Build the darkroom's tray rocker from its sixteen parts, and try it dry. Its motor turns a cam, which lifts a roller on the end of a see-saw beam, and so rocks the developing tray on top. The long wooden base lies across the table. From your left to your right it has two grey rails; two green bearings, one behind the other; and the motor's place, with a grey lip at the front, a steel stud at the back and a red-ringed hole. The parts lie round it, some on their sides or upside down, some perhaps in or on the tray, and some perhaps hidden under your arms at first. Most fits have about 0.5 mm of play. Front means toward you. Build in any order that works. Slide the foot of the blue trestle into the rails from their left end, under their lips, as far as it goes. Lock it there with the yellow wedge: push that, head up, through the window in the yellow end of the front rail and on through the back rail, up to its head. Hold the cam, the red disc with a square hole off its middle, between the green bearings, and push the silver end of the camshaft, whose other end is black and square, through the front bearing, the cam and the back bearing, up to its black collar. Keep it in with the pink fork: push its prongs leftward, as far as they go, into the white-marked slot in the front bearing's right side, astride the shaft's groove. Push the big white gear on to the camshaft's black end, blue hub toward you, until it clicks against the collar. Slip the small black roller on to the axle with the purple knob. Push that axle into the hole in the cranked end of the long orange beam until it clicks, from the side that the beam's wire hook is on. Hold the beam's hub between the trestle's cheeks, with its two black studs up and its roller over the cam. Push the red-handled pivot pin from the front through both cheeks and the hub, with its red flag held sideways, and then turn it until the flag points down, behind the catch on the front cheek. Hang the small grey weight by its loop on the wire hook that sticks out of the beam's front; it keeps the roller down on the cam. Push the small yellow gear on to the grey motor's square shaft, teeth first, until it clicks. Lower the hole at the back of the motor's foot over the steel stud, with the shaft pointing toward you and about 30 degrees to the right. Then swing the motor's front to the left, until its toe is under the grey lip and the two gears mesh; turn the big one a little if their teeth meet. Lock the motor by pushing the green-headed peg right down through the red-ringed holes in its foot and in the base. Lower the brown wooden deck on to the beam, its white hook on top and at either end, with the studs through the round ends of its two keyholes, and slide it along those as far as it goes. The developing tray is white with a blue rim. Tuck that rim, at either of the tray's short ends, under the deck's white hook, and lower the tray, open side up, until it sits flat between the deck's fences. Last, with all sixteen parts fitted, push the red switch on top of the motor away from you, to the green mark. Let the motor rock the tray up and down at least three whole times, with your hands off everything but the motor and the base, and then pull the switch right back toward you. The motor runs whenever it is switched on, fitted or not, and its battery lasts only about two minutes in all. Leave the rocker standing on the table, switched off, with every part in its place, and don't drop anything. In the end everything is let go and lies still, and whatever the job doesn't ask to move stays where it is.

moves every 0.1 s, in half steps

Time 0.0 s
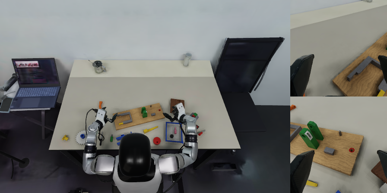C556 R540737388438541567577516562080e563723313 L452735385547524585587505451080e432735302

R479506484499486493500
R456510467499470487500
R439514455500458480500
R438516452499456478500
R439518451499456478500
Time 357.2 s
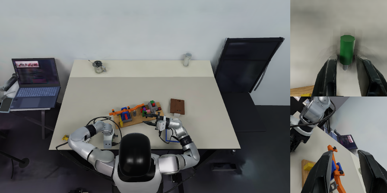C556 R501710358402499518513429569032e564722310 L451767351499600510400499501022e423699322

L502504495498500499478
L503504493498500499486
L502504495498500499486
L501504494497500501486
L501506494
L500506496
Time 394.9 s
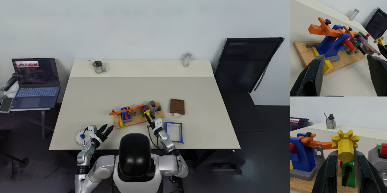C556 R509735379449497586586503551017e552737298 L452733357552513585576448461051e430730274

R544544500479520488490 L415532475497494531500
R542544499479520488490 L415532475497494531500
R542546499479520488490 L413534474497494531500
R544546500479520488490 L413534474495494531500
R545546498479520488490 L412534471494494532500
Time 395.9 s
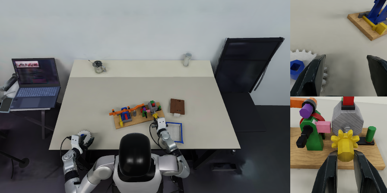C556 R523752382473527592596500528017e554736298 L421750346538538584592481467051e427722269

R511508500 L420526473494496528500
R508506501 L434518477496496524500
R508504501 L446518489497496521500
R508504501 L456516495499496517500
R504502500 L461516498498496514500
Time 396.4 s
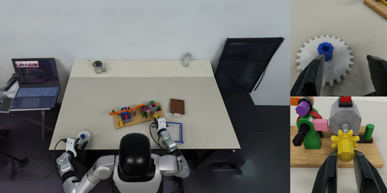C556 R523752383474528592596500527017e554736298 L411755344532544584594492468051e426723271

R504502500 L466514498497496512500
L470510498497496512500
L473508497498496510500
L473506497498496510500
L472508498498496510500
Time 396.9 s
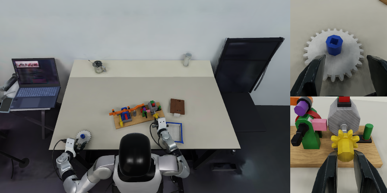C556 R524752383475528593596500526017e554736298 L408758344530547583595496469051e425724273

L473506497498498510500
L477500496499498508500
L480496495499498506500
L485494495
L485494495
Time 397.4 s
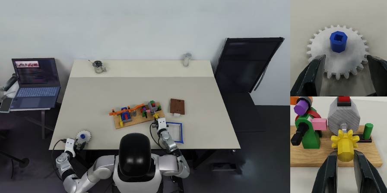C556 R524752382475528593596500526017e554736298 L407760344529548583595498468051e425724274

L486492496
L486492496
L487492499
L492494499
L494498499
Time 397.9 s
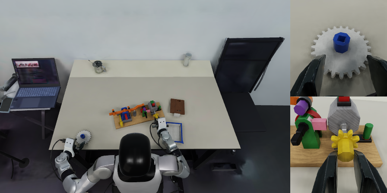C556 R524752382475528593596500526017e554736298 L405759344527548583595500469051e425724274

hold
hold
hold
hold
R498500504 L503500503500486500500
R497500507 L506500507500470500500
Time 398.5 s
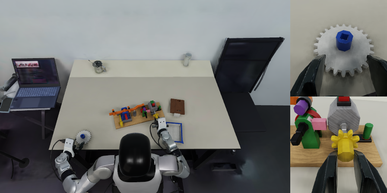C556 R524753383475528593596500526017e553736298 L405760344523549584596501474051e425724273

R495500511 L510498511501462498500
R495498511 L511496514502460496500
R496498509 L509500513501460498500
R494500508 L510502511501460498500
R494498508 L510506516499460497500
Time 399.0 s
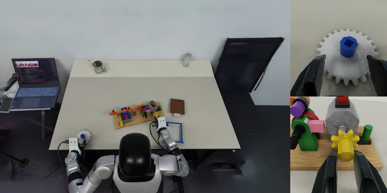C556 R524753384475529593597500526017e553736299 L405759346498549587600501501051e430726268

R494498508 L512512517497460497500
R494498508 L508516521499474497500
R495498506 L508516521498486499500
R495498506 L503518519498494499500
R495498506 L502520514
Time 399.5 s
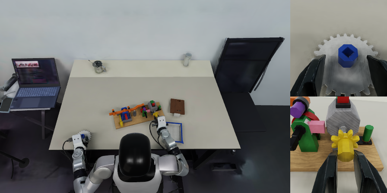C556 R523753385475528593597500526018e553736300 L406761351482549585598500520051e432730271

R495498506 L503516508
R493498506 L503514508
R494498504 L502512510
R494498504 L502512514
R494498504 L503510512
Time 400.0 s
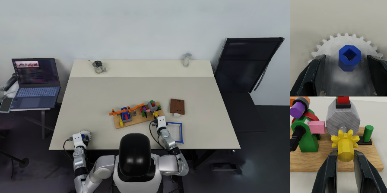C556 R523753385475528593597500526018e553736300 L405764353482550585598499521051e432731274

R496498505 L503506508
R494498504 L505504504
R494498504 L505502502499500502460
R496498505 L506502501499500502460
R496498505 L508502501500502500462
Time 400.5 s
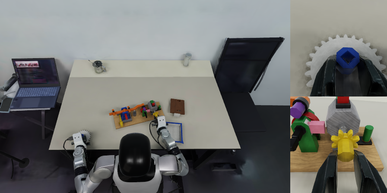C556 R523753385475528593597500526018e553736300 L405764354481550585598500522024e432732275

R496498505 L508504501498502499477
R494498504 L506504501498502499477
R494498504 L504504500498502499477
R496498505 L503504499
R494498504 L503504499
R494498504 L503504499
R496498505
R494498504
R494498504
R494498504
R494498504
R494498504
R494498504
R496498505
R494498504
R494498504
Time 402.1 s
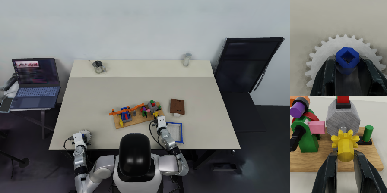C556 R523753385475528593597500526018e553736300 L405764354482549585598500521024e432732275

R496498500
R497498497
R495496496
R494496495
R493496497
R493498497
R494498499
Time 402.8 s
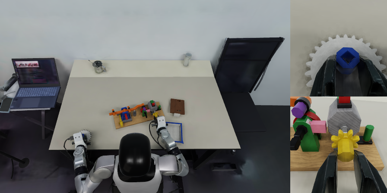C556 R523752385475528593597500526018e553736300 L405764354482549585598500521024e432732275

R494498499
R494498499
R496496500
R496496500
hold
hold
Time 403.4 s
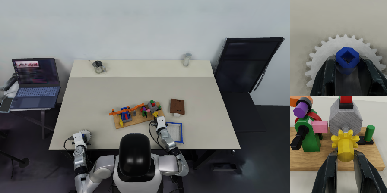C556 R522752385475528592596500526018e553736300 L405764354482549585598500521024e432732275

hold
R499500502
R502500501
R504500502
R503500503
R505500504
R503500503
R504500506
R504500506
R504502506
R502502505
R501500507
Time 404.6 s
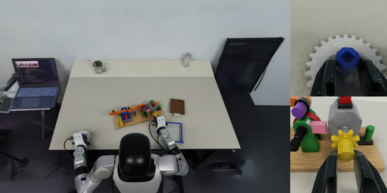C556 R523753386475529592597500526018e552736301 L405764354482549585598500521024e432732275

R498498504
R498498504
R499498502
R498498504
hold
hold
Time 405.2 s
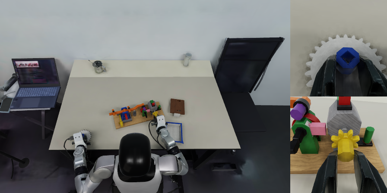C556 R523752386475529593597500526018e552736302 L405764354482549585598500521024e432732275

hold
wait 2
R498500504
R499500506
R499500508
R499500508
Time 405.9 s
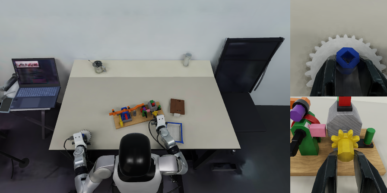C556 R522752387475529593597500526018e552736302 L405764354482549585598500521024e432732275

R499500508
R499500508
R499500508
R497500507
R498500505
